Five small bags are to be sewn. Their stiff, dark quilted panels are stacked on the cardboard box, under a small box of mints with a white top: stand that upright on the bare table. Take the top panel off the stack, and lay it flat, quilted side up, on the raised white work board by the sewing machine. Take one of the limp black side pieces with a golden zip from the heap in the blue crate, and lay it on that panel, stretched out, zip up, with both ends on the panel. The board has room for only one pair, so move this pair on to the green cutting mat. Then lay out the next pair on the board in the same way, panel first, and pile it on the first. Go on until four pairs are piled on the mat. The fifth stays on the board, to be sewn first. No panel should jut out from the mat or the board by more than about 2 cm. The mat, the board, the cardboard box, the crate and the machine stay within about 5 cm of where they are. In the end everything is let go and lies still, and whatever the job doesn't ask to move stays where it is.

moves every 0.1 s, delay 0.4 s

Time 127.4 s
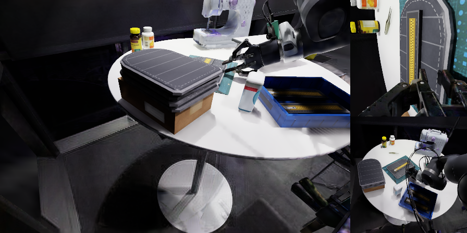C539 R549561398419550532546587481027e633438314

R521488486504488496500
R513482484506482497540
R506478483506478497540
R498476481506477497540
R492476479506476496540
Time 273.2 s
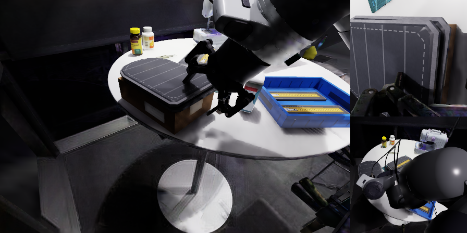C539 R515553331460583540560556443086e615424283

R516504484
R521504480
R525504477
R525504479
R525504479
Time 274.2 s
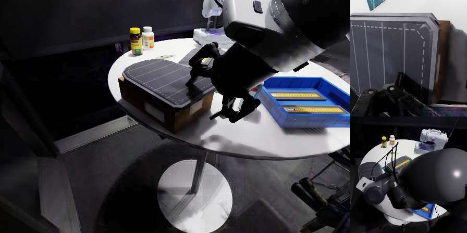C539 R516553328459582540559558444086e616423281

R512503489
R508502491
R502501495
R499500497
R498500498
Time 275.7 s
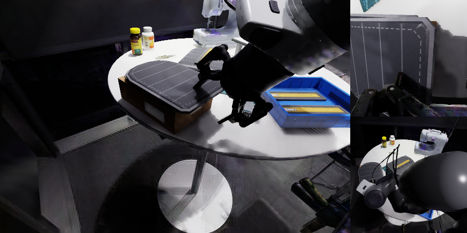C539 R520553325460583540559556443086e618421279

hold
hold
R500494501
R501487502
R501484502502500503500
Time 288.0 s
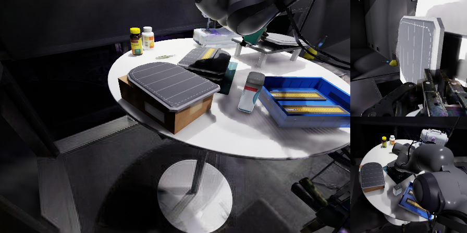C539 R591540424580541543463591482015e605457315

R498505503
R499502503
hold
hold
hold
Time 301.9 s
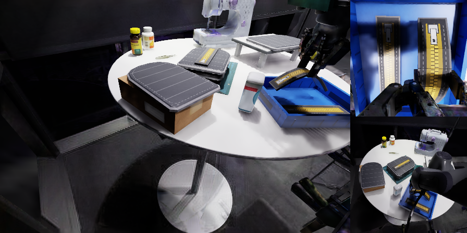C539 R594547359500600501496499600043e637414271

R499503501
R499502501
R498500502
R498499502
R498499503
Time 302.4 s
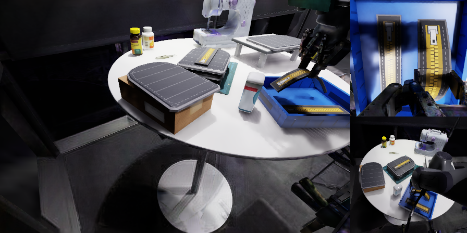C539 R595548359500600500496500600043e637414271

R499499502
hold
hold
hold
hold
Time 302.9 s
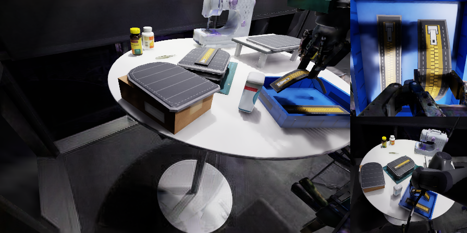C539 R595548359500600500496501600043e637415271

R500491507500497499490
R501482515500494499490
R504476526500492499490
R508474535500492499490
R511476539500492499490
R513480542500493499490
R514483544499493498490
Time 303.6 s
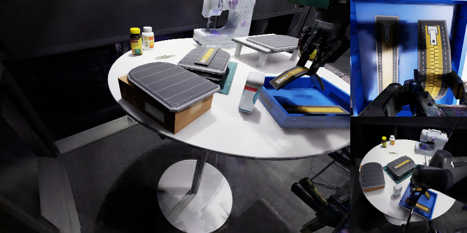C539 R594546361500600500493500600044e637415272

R514485546499493498490
R514487548499493497490
R514488549499493497490
R514489549499494497490
R514490549499494498490
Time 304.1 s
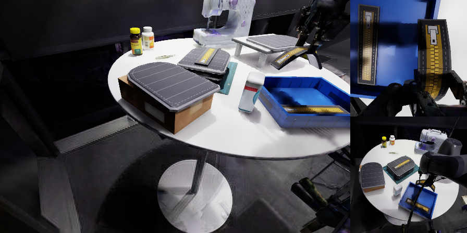C539 R597536375498600501485499599044e638416276

R515491550499494498490
R515491550500494497490
R515492551500494497490
R515493551500494497490
R514494551499494497490
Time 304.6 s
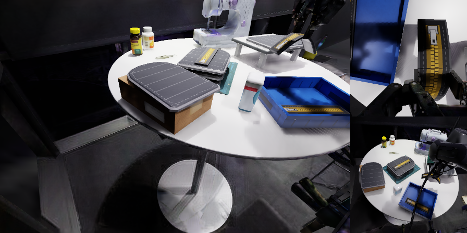C539 R601531390498600500478499598044e638419286

R515496552499494497490
R515497554499494497490
R515499554500494497490
R514502555500493497490
R513505555500493496490
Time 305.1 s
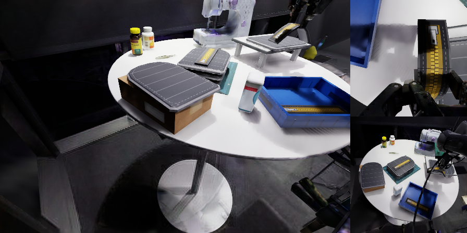C539 R606527409497600500471499596044e639425298

R511507550500493496490
R508515542500493496490
R505523535500492497490
R504529524500494497490
R504530516500496496490
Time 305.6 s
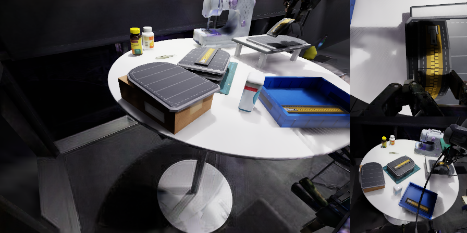C539 R610526427497600500463499593044e639435311

R504523509500498496490
R503518507501499496490
R502514507502499496490
R502513507503499496490
R502512506503499496490
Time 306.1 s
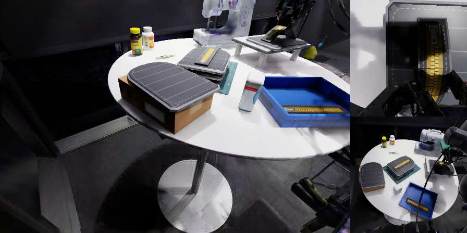C539 R611535435497600498457500590044e639445321

R503511505503499496490
R503510504503499496490
R503510503502499496490
R503511503502499496490
R503511502502499496490
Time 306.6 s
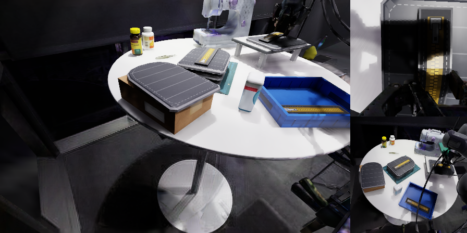C539 R611540436497600498457501590044e638448323

R503508503503500496490
R503505503503500496490
R503503502503500496490
R503502501502500496490
R504502500502500495490
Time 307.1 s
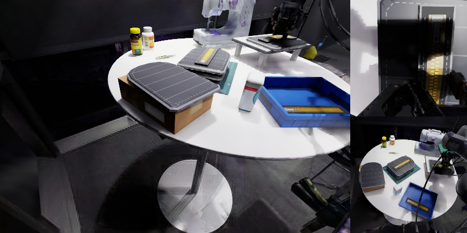C539 R611543437496600498457501590044e638449324

R503502500502500496490
R501501499501500497490
R500499498
R501499498
R501499498
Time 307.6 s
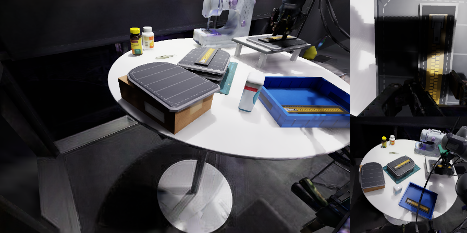C539 R612544437498600499456500590044e638450324

R501499498
R501499498
R501499498
R500499498
R500499498
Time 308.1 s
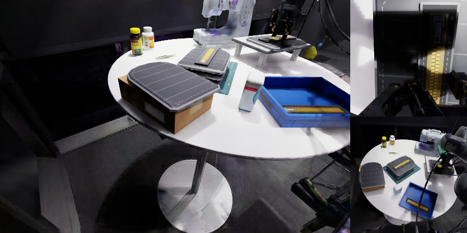C539 R612545438500600500456500590044e637450324

hold
hold
hold
hold
hold
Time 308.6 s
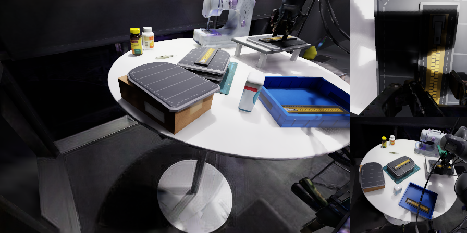C539 R612545437500600500456500590044e637449323

hold
hold
R500500501500500500515
R500500501500500500515
R500500501500500500515
R500500501500500500508
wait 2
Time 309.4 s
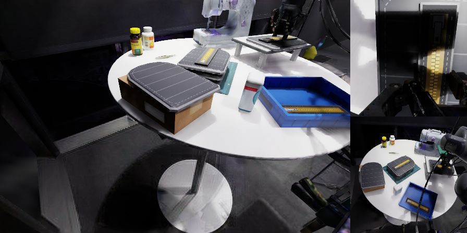C539 R612545437500600500456500590047e637449323

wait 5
R500488500
R500476500500501501500
R502467493499505507500
R504463484497510512500
R506465475495514518500
R508470469494516522500
R507476465494517523500
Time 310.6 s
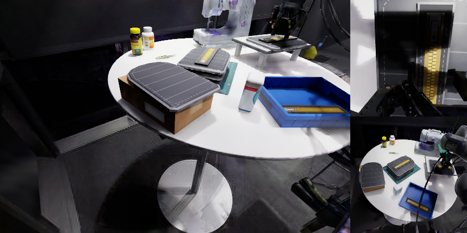C539 R612542438500600501457499590059e638448322

R505480464494517523500
R502485466495518522500
R501488468495519521500
R500491469495519520500
R501492471495520520500
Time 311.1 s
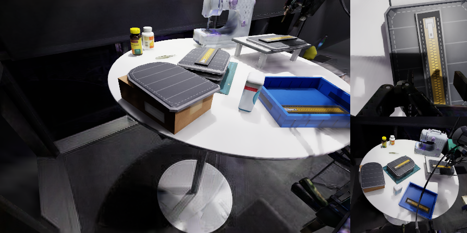C539 R615531434482598500472495596059e643441318

R501494473495521519500
R501495475494522519500
R501497476494522518500
R501498477494522517500
R501499479493523517500
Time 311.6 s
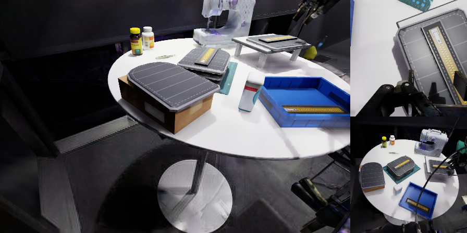C539 R618527425458591500496498600059e650433310

R500499480493523517500
R501500482492523516500
R501501483492523516500
R501502484492523516500
R501503485491523515500
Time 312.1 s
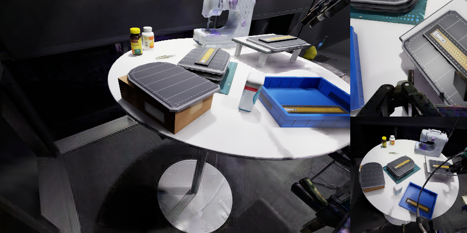C539 R620527418439579508525509596059e654428303

R501503487491523515500
R501503488491523515500
R500503490491523515500
R501503490490523515500
R501504492490523515500
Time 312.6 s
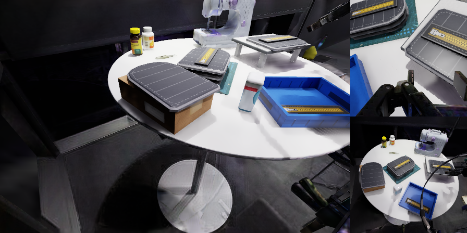C539 R622530413429567519547526584059e656425299

R501504493490523515500
R501504494490522515500
R501504495490522515500
R501504496490522515500
R501504497490523515500
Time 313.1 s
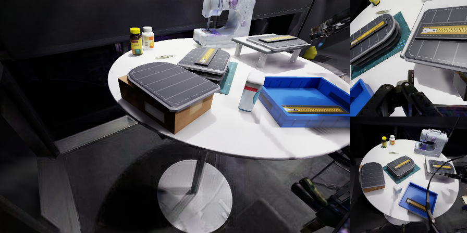C539 R623534410424557532561546564059e657424297

R501503498490523516500
R501503499490522516500
R501503500490522516500
R501504502490522515500
R500504503490522516500
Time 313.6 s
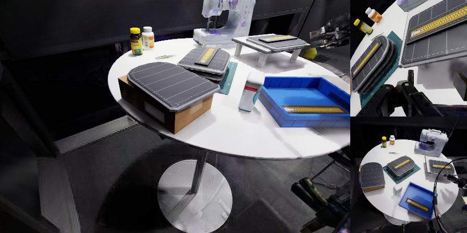C539 R623538409425548545565565540059e657424296

R500505504491522516500
R500505506491523516500
R500506507491523516500
R499507508491523516500
R498507509491522516500
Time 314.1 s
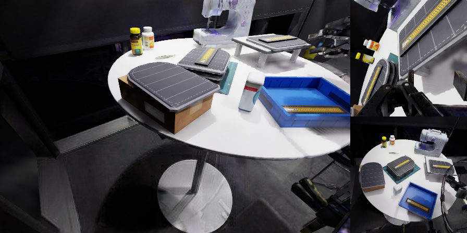C539 R624541409431540560558580514059e657424296

R498507510492522516500
R497507511492522515500
R496507511492522515500
R495507511492522515500
R493505514493519513500
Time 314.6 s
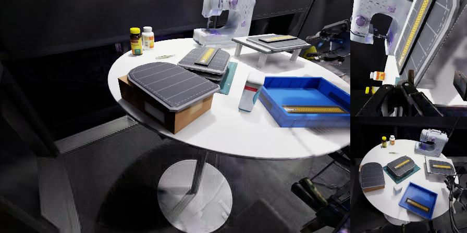C539 R624544410442535574542590490059e656424297

R492504516495514510500
R493502518496510508500
R494501519497507505500
R494501519498505503500
R494501518499503502500
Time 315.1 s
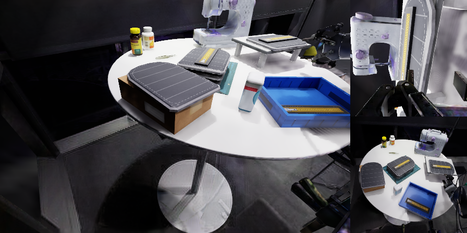C539 R623546413457532584521594474059e655425299

R493501518
R493501517
R494501516
R495501513
R496502510
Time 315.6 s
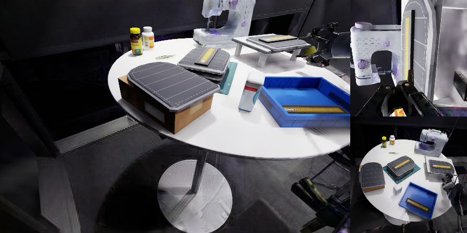C539 R622546417461532586515595471059e654426301

R497502508
R497502507
R497501506
R498501505
R499501503
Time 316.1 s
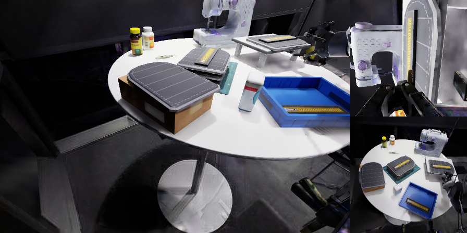C539 R621546419461532586515595472059e654427302

hold
hold
hold
hold
hold
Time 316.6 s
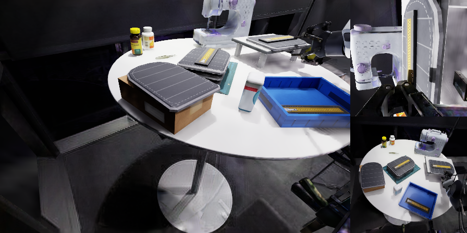C539 R620546421462532587513595470059e654428303

hold
hold
hold
hold
hold
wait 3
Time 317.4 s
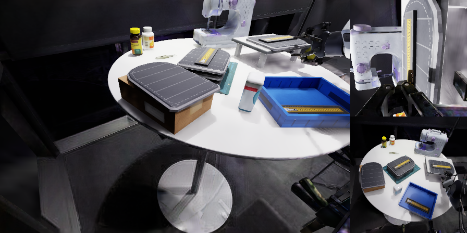C539 R620546422462532587513595470059e654428304

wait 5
R501499499500500500460
R501499499500500500460
R501499499500500500460
R501499499500500500460
R501499499500500500466
R501499499500500500476
R501499499500500500485
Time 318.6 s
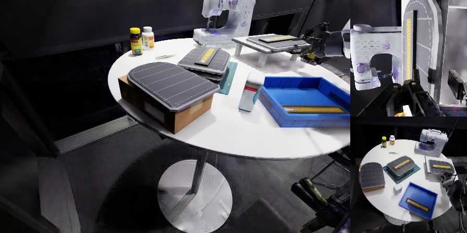C539 R620546422462532587513595470040e654428304

R501499499500500500485
R501499499500500500485
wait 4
R499491500
R499483500
R499477500
R498472500
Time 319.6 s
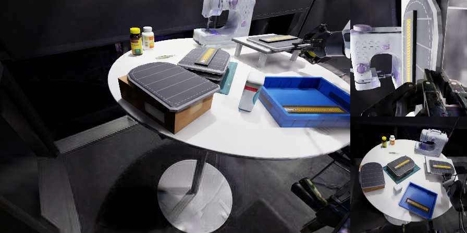C539 R620546421462533587514595470015e654428303

R496478500
R496485499
R495493499
R496497499
R495499500
R495498501
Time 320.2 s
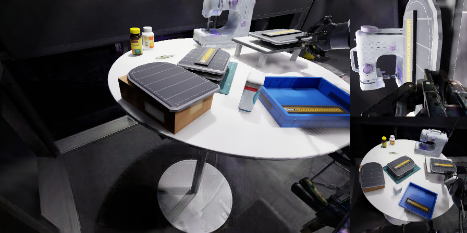C539 R621540422463533587515594471015e653425299

R496498501
R497498501
R498498501
R499498502
R499499502
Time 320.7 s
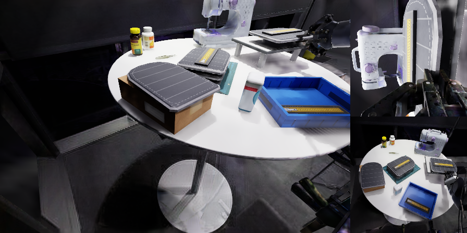C539 R621539421463533587514594470015e652424298

R500499502
hold
hold
hold
hold
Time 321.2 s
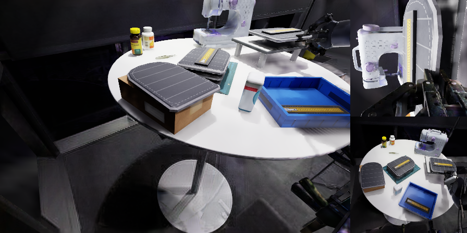C539 R620538421462533587513595470015e652424298

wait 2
R490499496499497500490
R480498492499493500490
R467495487499489499490
R459493483499487499490
R460492482498487499490
R458492480498487498490
R457492479498487498490
R459493479498488498490
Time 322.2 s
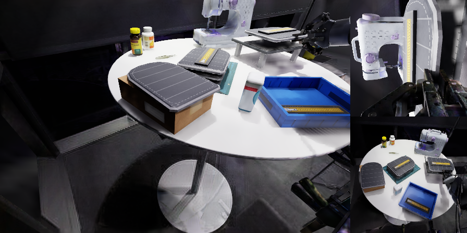C539 R614538420455533583516595471015e652424298

R458494478498488498490
R457495478498488498490
R459496479498488498490
R458496480498488498490
R457497481499488499490
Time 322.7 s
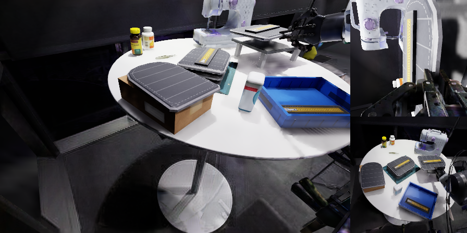C539 R598535414442534574522594474015e649423296

R459497483499489499490
R457499484499489499490
R455500485498489498490
R457502487498489498490
R455506488498488498490
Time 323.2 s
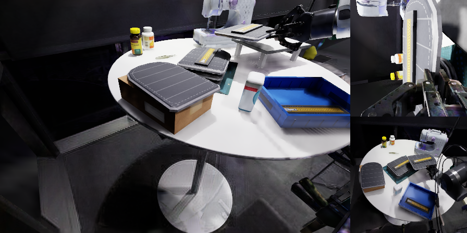C539 R582533407431536563527593476015e645422295

R454511489498487499490
R457515492498488499490
R461522494498488499490
R467525497498489499490
R473526500498491500490
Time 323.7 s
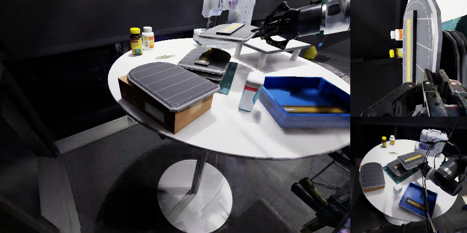C539 R567532401423537552532593480015e642422295

R481526502498494500490
R487525504499497501490
R491522504
R493520504500498500490
R494516503
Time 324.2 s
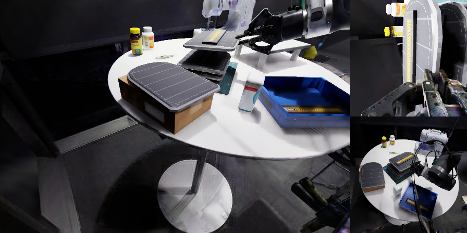C539 R553537397416540538536592484015e640427301

R495515503
R496515503
R497516503
R497515503
R497512503
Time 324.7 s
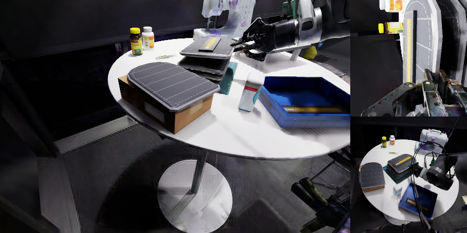C539 R551543397415540535536592483015e640430306

R497510503
R497507503
R497506503
R497506502
R497506502
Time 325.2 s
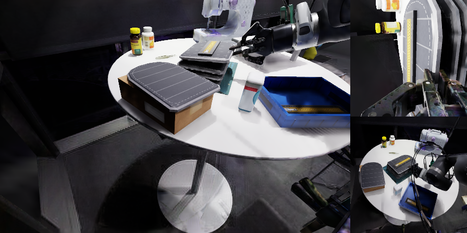C539 R551546397415540534536591482015e640432308

R497506502
R498504502
R498502502
hold
hold
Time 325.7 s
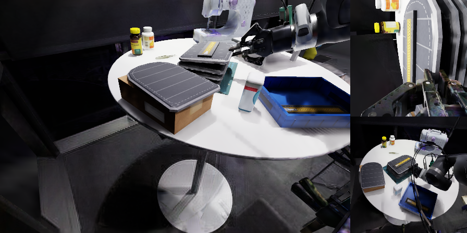C539 R551547397415541534537591484015e640432309

hold
hold
hold
hold
hold
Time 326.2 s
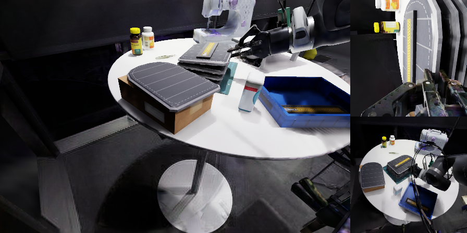C539 R550548398415540534537592485015e640433310

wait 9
R501499499500500500514
R501499499500500500511
R501499499500500500511
hold
hold
hold
